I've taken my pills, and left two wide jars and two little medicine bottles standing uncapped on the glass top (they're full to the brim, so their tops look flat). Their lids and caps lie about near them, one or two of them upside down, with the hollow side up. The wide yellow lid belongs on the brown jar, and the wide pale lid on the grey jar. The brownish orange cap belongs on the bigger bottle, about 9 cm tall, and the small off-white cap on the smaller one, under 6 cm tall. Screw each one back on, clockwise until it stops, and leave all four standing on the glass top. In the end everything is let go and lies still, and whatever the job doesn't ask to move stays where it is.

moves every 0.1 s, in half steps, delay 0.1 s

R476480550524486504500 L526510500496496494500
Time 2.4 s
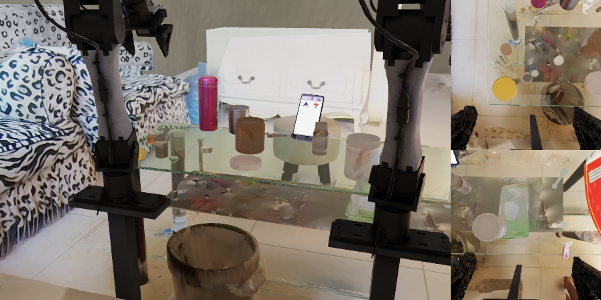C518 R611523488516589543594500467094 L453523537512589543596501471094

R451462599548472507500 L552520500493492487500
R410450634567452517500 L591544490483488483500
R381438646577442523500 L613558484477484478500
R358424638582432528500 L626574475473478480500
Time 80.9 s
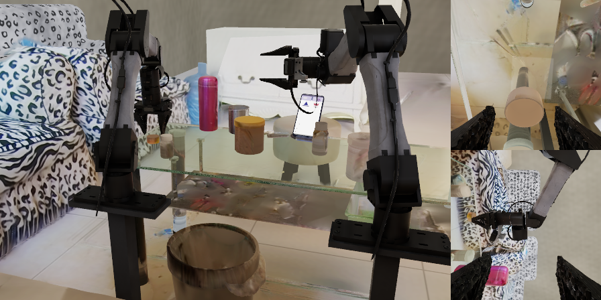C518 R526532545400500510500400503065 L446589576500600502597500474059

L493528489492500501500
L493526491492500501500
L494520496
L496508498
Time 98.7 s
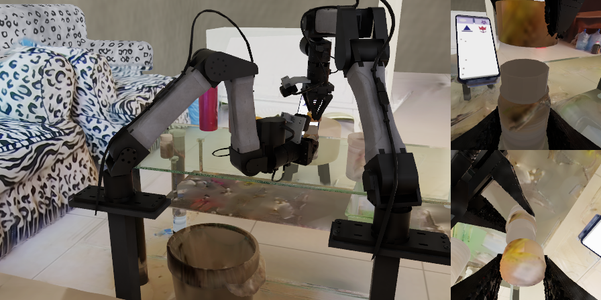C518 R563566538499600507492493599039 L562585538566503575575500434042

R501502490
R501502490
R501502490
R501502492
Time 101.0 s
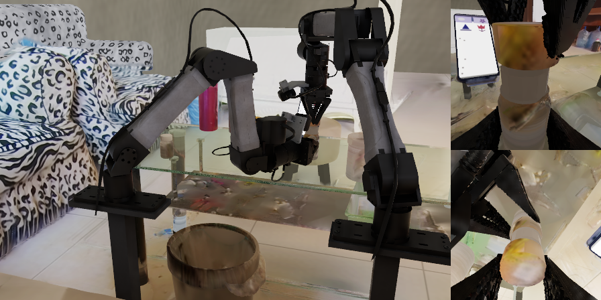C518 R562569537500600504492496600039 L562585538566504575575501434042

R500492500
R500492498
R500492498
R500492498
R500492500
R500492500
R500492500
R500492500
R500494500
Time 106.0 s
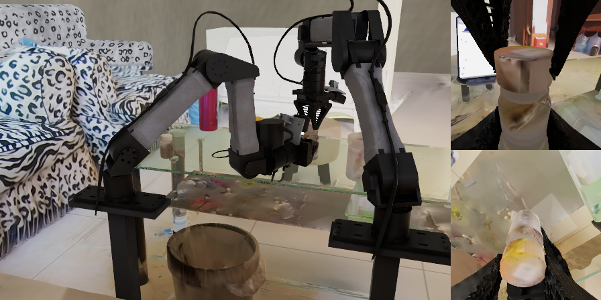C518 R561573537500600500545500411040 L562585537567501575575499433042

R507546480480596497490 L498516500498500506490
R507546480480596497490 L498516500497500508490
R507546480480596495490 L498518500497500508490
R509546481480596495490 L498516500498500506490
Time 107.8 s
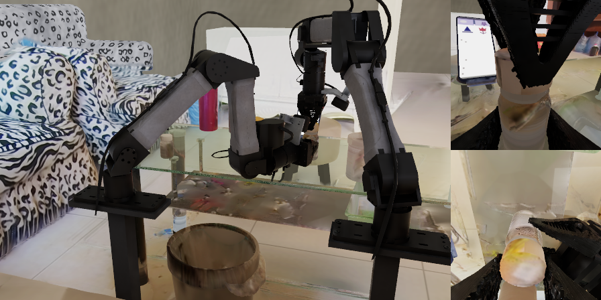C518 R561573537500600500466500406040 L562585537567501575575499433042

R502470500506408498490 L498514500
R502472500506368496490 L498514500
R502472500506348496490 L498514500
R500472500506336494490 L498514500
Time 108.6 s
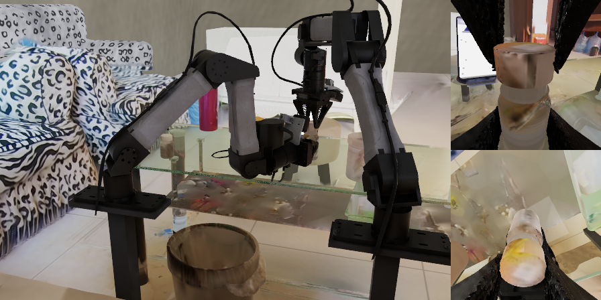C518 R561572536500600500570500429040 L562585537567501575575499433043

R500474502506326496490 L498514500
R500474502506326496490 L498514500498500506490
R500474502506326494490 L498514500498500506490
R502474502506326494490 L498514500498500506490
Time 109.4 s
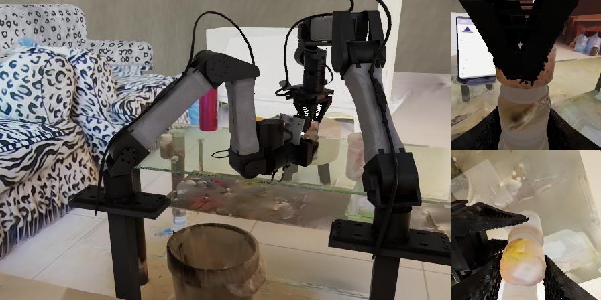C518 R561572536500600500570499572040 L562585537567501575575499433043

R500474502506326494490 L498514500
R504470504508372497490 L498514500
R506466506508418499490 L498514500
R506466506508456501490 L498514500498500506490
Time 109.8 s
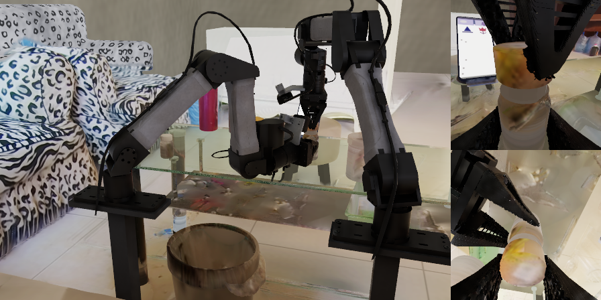C518 R561572536500600501507499600040 L562585537567501575575499433043

R502466506508474501490 L498514500
R500474506508482501490 L498514500
R500476504508488501490 L500514500498500506490
R502478504508490501490 L498514500498500506490
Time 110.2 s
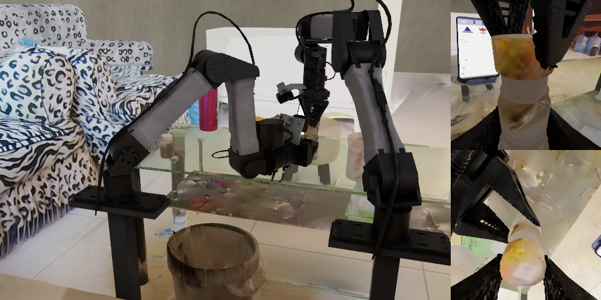C518 R561570536500600501495499600040 L562585537567501575575499433043

R502476504508492501490 L498514500
R500478504508494501490 L498514500498500506490
R500478504508496501490 L500514500
R500482504506498500490 L498514500498500506490
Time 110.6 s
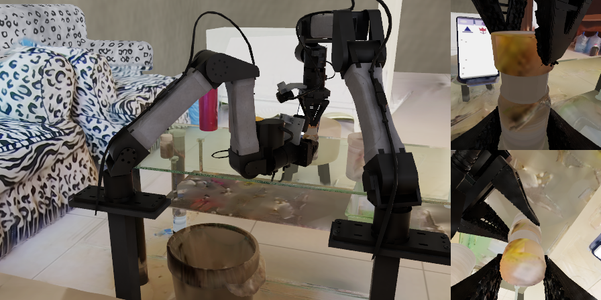C518 R561569536500600502492498600040 L562585537567501575575499433043

R500490504 L498514500
R500500504 L498514500498500506490
R500502504 L498514500498500506490
R500502504 L498514500
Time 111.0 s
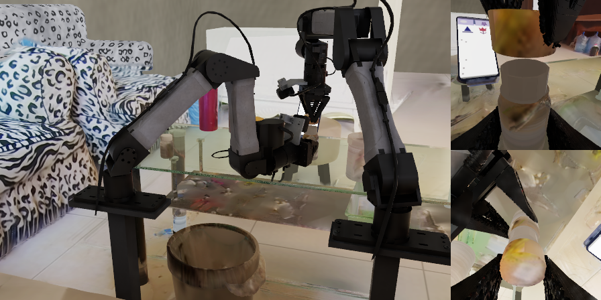C518 R561567536500600504491496599040 L562585537567501575575499433043

R500502504 L500514500498500506490
R500502504 L500514500
R502504504 L500514500498500506490
R500506502 L500514500
R500506500 L498514500498500506490
R500508500 L500514500498500506490
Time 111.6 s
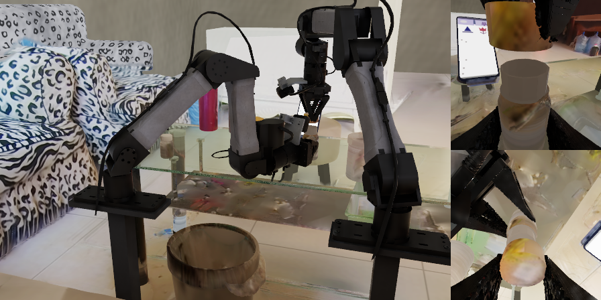C518 R561567537500600505491495599040 L562585537567501575575499433043

R502508500 L500514500
R502508500 L500514500
R500508500 L498514500
R500508500 L500514500498500506490
R500508500 L500514500498500506490
R500508500 L500514500
R500506498 L500514500
R500506496 L498514500498500506490
R500514496496500500490 L500514500498500506490
R500522496494500500490 L500514500498500506490
R500530496492500499490 L500514500498500506490
R500536496490500499490 L500514500
R500540496490500499490 L500514500
R498540496490500499490 L500514500498500506490
R501546488486500499490 L498514500498500506490
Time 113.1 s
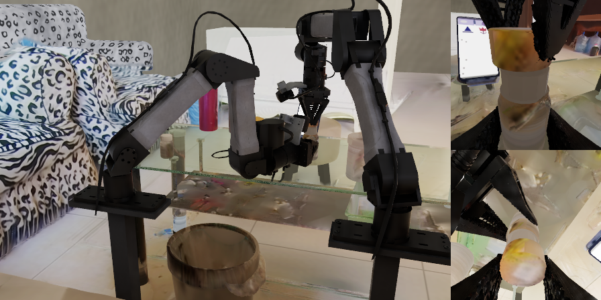C518 R561570537500600502491498600040 L562585537566501575575499434043

R501560482482500499490 L498514498498502506490
R502566478478500496490 L498514496498502506490
R502562472478500496490 L496512494498502506490
R502548472480514497490 L496514496498502506490
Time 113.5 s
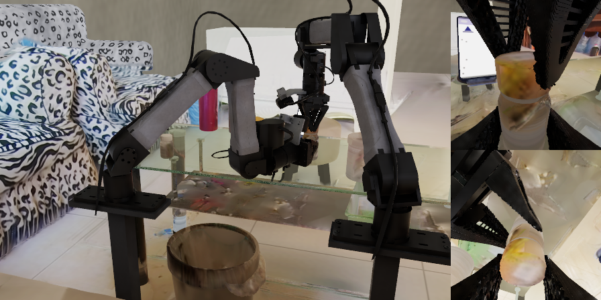C518 R561574536501600499492501600040 L562585537566501575575499434043

R504548472480528497490 L496514496498502506490
R504548472480540497490 L498512496
R504546472480548495490 L498512496498502506490
R504546472482552495490 L496512496498502506490
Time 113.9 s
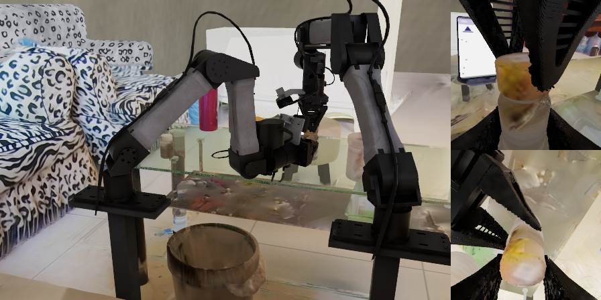C518 R561574536501600499503501600040 L562585537566501575575499434043

R504544472482554495490 L496512496498502506490
R504542472482554495490 L498512496498502506490
R504542472482556495490 L498512496498502506490
R504542472482556495490 L498512496498502506490
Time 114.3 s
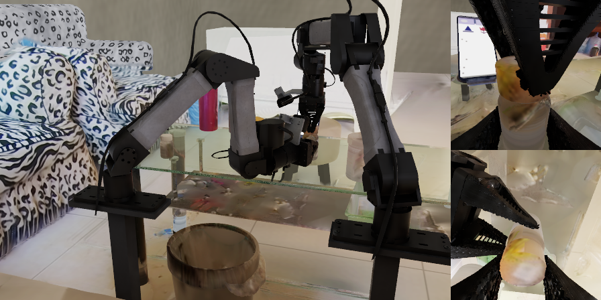C518 R561575536501600499527501596040 L562585537566501575575499434043

R506542472482556495490 L496512496498502506490
R504542472482556495490 L498512496500502506490
R504542472482558495490 L498512496500502506490
R504542472482558495490 L498512496498502506490
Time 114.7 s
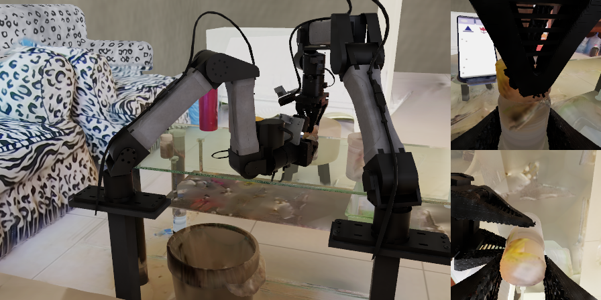C518 R561575536501600499550501587040 L562585537566501575575499434043

R504542472482558495490 L496512496498502506490
R504542472482558495490 L496512496498502506490
R504542472482558495490 L498512496500502506490
R504542472482558495490 L498512496500502506490
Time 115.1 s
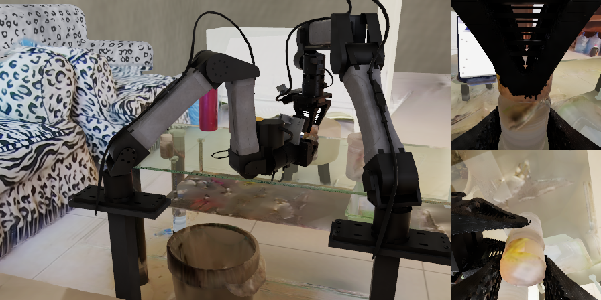C518 R561575536501600498570500571040 L562585537566501575575499434043

R504542472482558495490 L498512496498500506490
R504542472482558495490 L498512496498502506490
R504542472482560495490 L498512496498502506490
R506542472482560495490 L498512496500502506490
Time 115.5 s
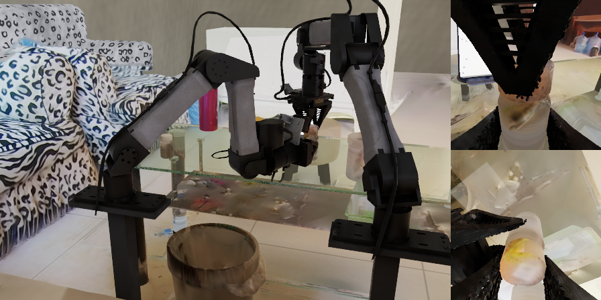C518 R561575536501600498585500553039 L562585537567501575575499434043

R504542472482562495490 L498512496500502506490
R504542472482562495490 L498512496500500506490
R504542472482564495490 L498512496500500506490
R504542472482564495490 L498512496500500506490
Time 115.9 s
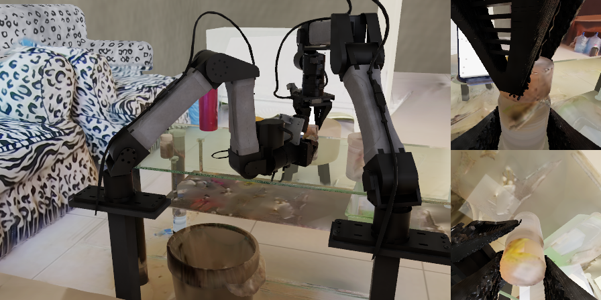C518 R561575536501600498595499531039 L562585537567501575575499433043

R502540472482564495490 L498512496500500506490
R502540472482564497490 L498512496500500506490
R504542472482564497490 L498512496498500506490
R504542472482564497490 L496512496498500506490
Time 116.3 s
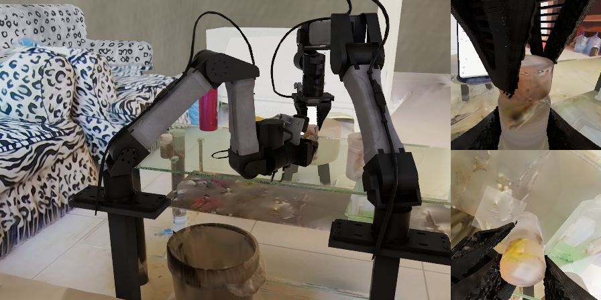C518 R561575536501600498600499507039 L562585537567501575575499433043

R502540472482566495490 L496512496498500506490
R500500500500500500490 L500500500500500500490
R500500500500500500490 L500500500
hold
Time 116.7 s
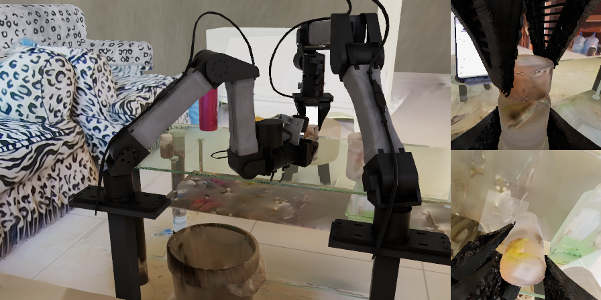C518 R561575536501600497600499497039 L562585536568501574574498432043

hold
R498504500500510500490 L500502500500500504490
R500506498498520500490 L500506500497500508490
R500506498498532500490 L498506500497500508490
R500508498498542500490 L498508500498500506490
R500500500500500500490 L500500500500500500490
R500500500500500500490
hold
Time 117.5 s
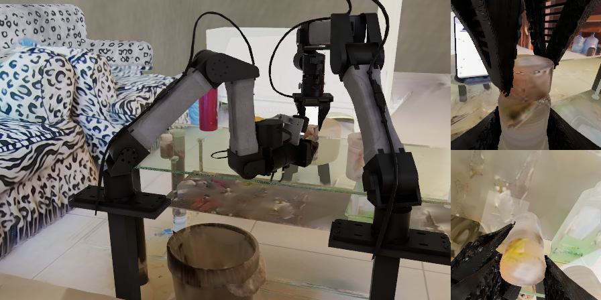C518 R561575536501600497600498495039 L562585536568501573573498432043

hold
R500500500500500500517 L498500500
R500500500500500500517 L498500498
R504458506512502503515 L496498496500500500521
R509416513526502504500 L494498494500500502521
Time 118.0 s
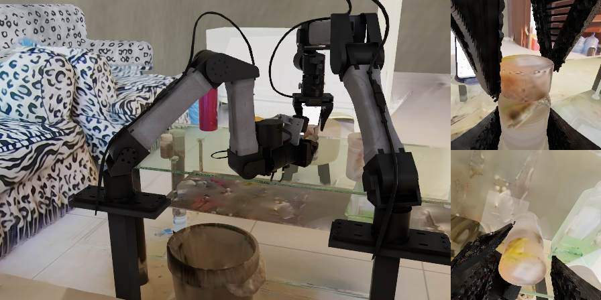C518 R561575535501600497600498495055 L562585536568501573573498432043

R508386497532502504500 L491478489500502498519
R510358479538502505500 L495434488505504488500
R507352460536500505500 L487428479505504490500
R506370450530500504500 L486420473505506490500
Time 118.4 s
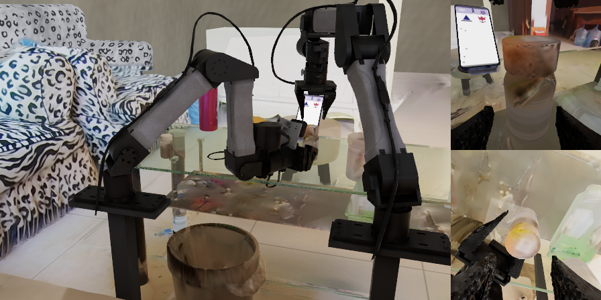C518 R561563534500600507600500495055 L559588535567506574574500432062

R505410456520500503500 L484402467507508486500
R503442460512500503500 L481384461509508483500
R502466472506500500500 L481368461512510477500
R502476478 L485354463514510471500
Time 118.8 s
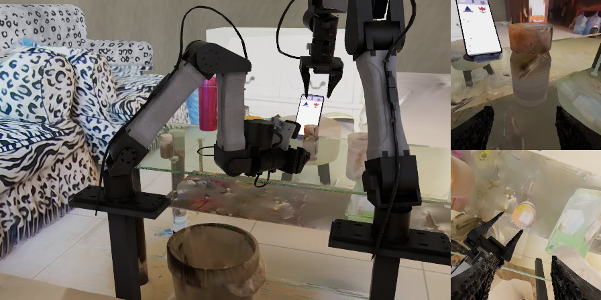C518 R562550529498599517600502495055 L552589528568515571572504431062

R501478484 L494352474516508465500
R503478484 L500362478514506465500
R503478484 L509374489514506465500
R503478484 L514382495514504465500
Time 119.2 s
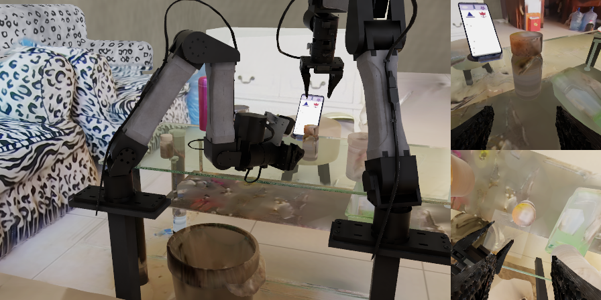C518 R562550528498599517600502495055 L548585523570517569570505428062

R503478486 L518382503515502463500
R503484492 L518382503515502463500
R500494496 L518382503515502463500
R500504498 L518382503515502463500
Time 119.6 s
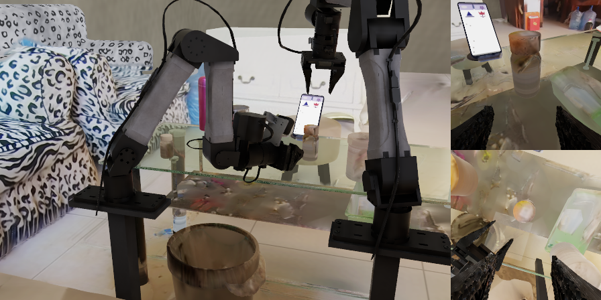C518 R562547527498598520600503495055 L548585523570517569569505428062

R500506500 L518388503514502465500
R502506500 L516404501512502469500
R500504502 L512426501510502475500
R500504502 L510450501507502480500
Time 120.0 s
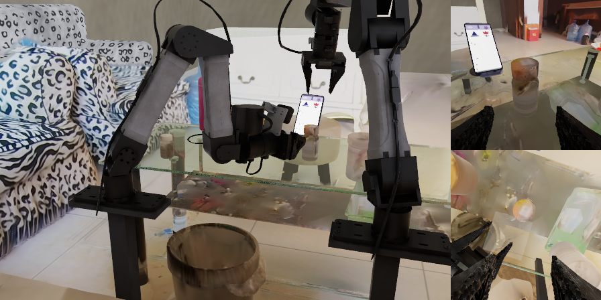C518 R563547527498598519600503495055 L549576523571508570570502428062

R500504502 L508468501505502486500
R502504502 L504482500503502492500
R500504502 L502492500
R500504500
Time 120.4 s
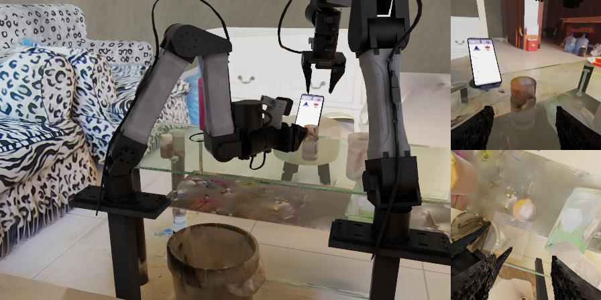C518 R563547527498598519600503495055 L550570523572501570570499428062

hold
R502504500
R502504500
hold
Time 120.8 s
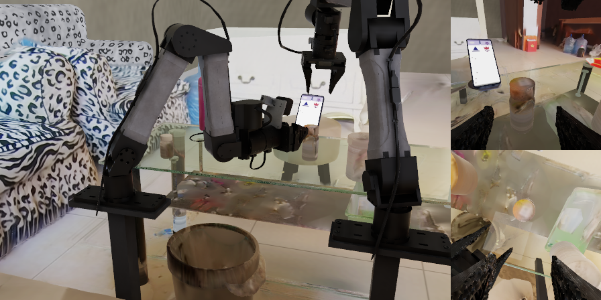C518 R563547527498598519600503495055 L550570523572501569569499428062

hold
hold
hold
hold
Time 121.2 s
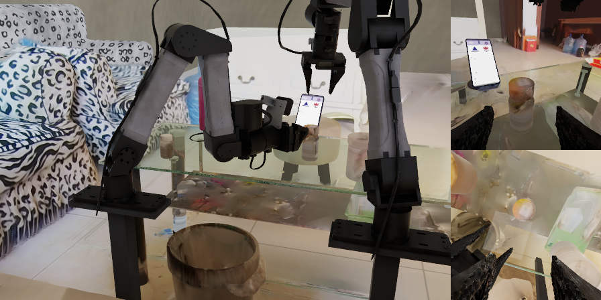C518 R563547526498598519600503495055 L550570523573501569569499427062

hold
hold
hold
L500504500
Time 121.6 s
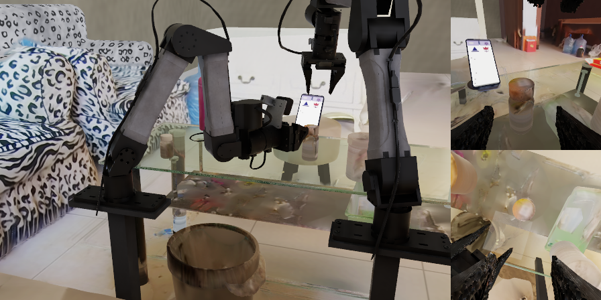C518 R563547526498598519600503495055 L550570523573501569569499427062

L500504500
L500504500
hold
L500504500
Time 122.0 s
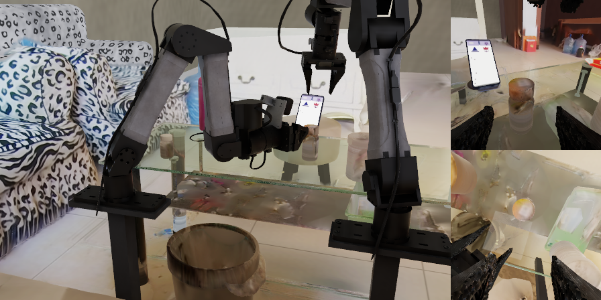C518 R563547526498598519600503495055 L550570523573501569569499427062

L500504500
done
